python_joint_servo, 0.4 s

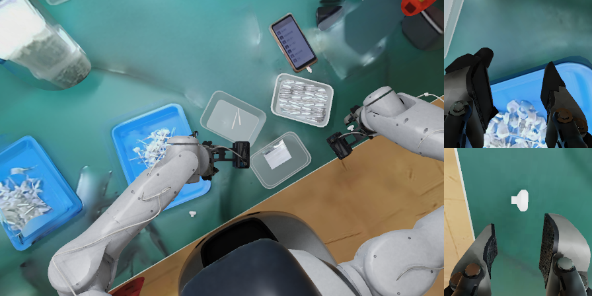R joints -2 0 -31 -102 -83 -47 16, 243 -474 50, 0 0 -100, 99 10 0, 36. L joints 19 -79 1 -79 44 -44 -52, 342 -65 96, -8 -28 -96, -89 46 -6, 36. Camera 260 -40 1360, 8 -5 -100, -48 -88 0
right.servo_j([-0.034, -0.006, -0.548, -1.781, -1.448, -0.824, 0.272])
right.gripper.move(0.036)
left.servo_j([0.329, -1.381, 0.023, -1.384, 0.766, -0.776, -0.907])
left.gripper.move(0.036)

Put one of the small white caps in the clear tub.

left.servo_j([0.235, -1.341, 0.159, -1.465, 0.996, -0.937, -0.663])
